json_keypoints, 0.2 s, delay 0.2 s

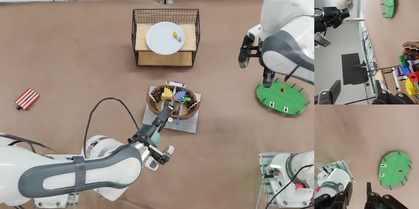R 290 -352 335, -20 -29 -94, 94 -34 -9, 27. L 193 -2 339, 78 -59 -22, -13 19 -97, 58. Camera -41 28 1065, 32 2 -95, -1 -100 -3
{"right": {"points": [313.6, -317.3, 447.3, 268.0, -343.8, 337.0, 311.7, -359.6, 332.6]}, "left": {"points": [100.2, 68.6, 365.3, 188.3, 5.0, 301.1, 198.5, -9.7, 377.0]}}

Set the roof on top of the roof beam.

{"right": {"points": [373.2, -433.8, 413.0, 321.0, -465.1, 307.0, 364.5, -481.5, 300.8]}, "left": {"points": [126.5, 77.3, 431.3, 205.7, 6.2, 363.5, 213.5, -13.7, 438.6]}}
